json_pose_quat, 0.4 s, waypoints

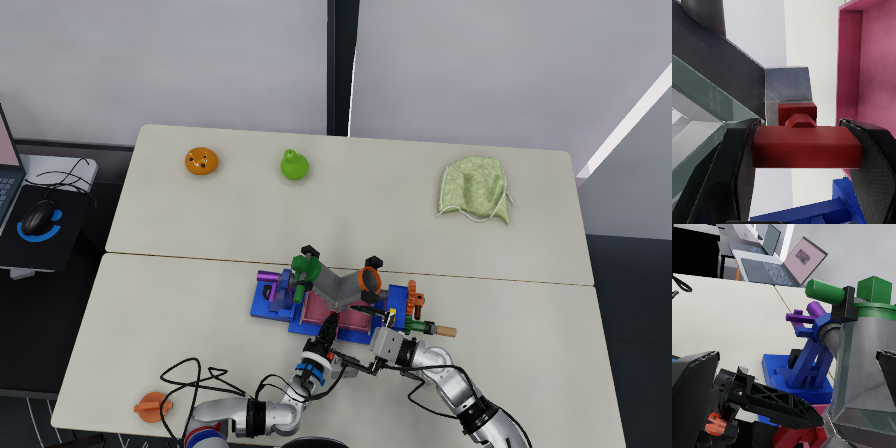R 291 -25 211, 34 93 -12, 92 -30 24, 81. L 342 0 96, 92 -35 -17, -15 6 -99, 40. Camera 39 -18 1109, 47 3 -88, 6 -100 0
{"right": {"position": [0.291, -0.025, 0.211], "rotation": [0.313, -0.556, -0.502, -0.583], "gripper": 0.081}, "left": {"position": [0.342, 0.000, 0.096], "rotation": [0.369, -0.433, 0.628, -0.530], "gripper": 0.040}}

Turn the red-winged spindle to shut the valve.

{"right": {"rotation": [0.312, -0.556, -0.502, -0.584], "gripper": 0.082}, "left": {"position": [0.347, 0.002, 0.092], "rotation": [0.396, -0.414, 0.609, -0.548], "gripper": 0.000}}
